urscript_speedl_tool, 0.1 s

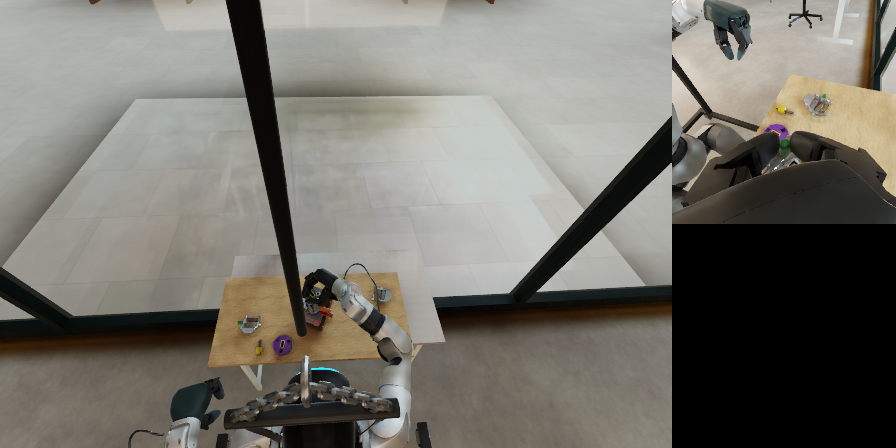R -73 802 413, -78 48 -40, -42 7 90, 8, tips -24 72 122, -24 88 121, -58 39 54. L -290 888 163, 30 95 11, 2 -12 99, 22, tips 13 66 125, 12 90 123, 46 35 50. Camera 1056, 1 75 66, 100 -1 0

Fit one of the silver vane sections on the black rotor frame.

speedl(in_tool([-0.010, 0.017, -0.015, -0.03, 0.01, -0.02]), a=5) # right
rq_move(255) # right
set_thumb([0.000, 0.000, 0.000]) # right
set_index([0.000, 0.000, 0.000]) # right
set_middle([0.000, 0.000, 0.000]) # right
speedl(in_tool([0.000, 0.000, 0.000, 0.00, 0.00, 0.00]), a=5) # left
rq_move(185) # left
set_thumb([0.000, 0.000, 0.000]) # left
set_index([0.000, 0.000, 0.000]) # left
set_middle([0.000, 0.000, 0.000]) # left
